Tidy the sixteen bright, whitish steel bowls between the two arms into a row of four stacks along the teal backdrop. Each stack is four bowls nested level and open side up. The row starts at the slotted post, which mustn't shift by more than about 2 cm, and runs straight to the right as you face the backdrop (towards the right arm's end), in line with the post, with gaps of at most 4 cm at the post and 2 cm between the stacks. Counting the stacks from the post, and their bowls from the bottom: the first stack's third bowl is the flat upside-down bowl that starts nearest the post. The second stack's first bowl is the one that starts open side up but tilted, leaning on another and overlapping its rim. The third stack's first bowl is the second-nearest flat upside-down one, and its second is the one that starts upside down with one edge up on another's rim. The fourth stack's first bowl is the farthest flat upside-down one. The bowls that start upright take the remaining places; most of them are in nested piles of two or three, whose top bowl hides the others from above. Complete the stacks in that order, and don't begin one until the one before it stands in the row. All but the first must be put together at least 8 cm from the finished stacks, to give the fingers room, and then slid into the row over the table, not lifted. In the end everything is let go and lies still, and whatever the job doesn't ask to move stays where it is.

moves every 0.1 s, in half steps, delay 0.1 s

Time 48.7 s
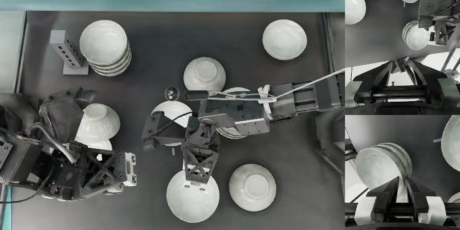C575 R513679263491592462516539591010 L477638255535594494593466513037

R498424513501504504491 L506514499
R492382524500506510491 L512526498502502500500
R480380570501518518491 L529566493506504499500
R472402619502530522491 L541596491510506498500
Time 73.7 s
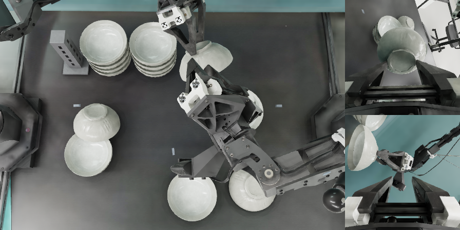C575 R512620304460530587430429492037 L512647325539561431471437428056

L475424496444488435490
L477434498451482441490
L482446501466482457490
L487456504476486470490
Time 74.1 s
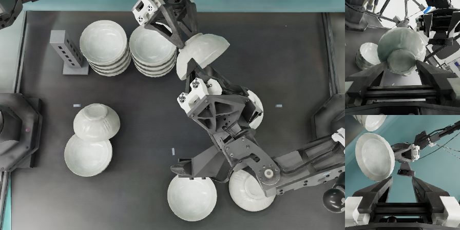C575 R512620304460530587430429492037 L509638322558514420446432450056

L492466510487490482490
L492470512494494487490
L493472509498496490490
L493472509501496492490
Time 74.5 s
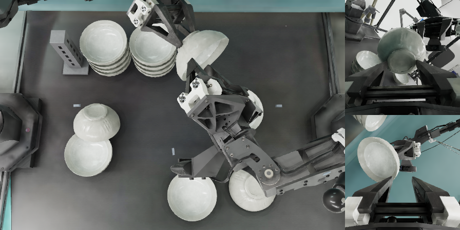C575 R512620304460530587430429492037 L508637322562503422444432453056

L494474511501496492490
L493474509501498492490
L495482509
L497490507
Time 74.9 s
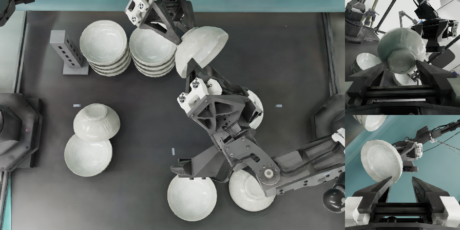C575 R512620304460530587430429492037 L508635322563502422443434452056

L498490502
L500494500
hold
hold
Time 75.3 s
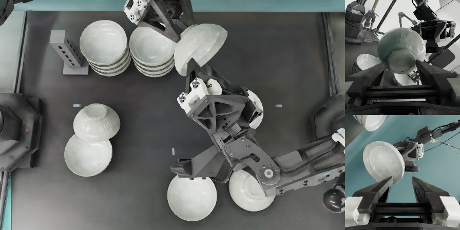C575 R512620304460530587430429492037 L507633323563501422442434452056

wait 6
R497502509
R495506515500498500500
R486510535
R481516554500500502500
R485518551
R489522541
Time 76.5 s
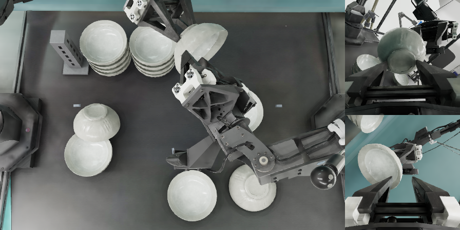C575 R509620308458530586432427491037 L507633323563501422442435452056

R494522523
R498518513
R499516508
R501516508
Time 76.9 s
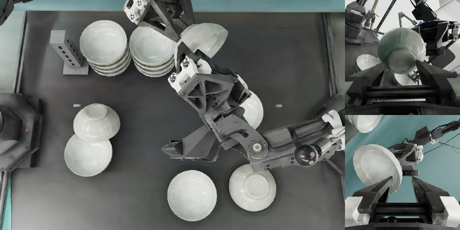C575 R508621312458529586432427492037 L507633323563501422442435452056

R501516508
R501514508
R501512506502502498462
R500508502502500498462
R500504502500500498476
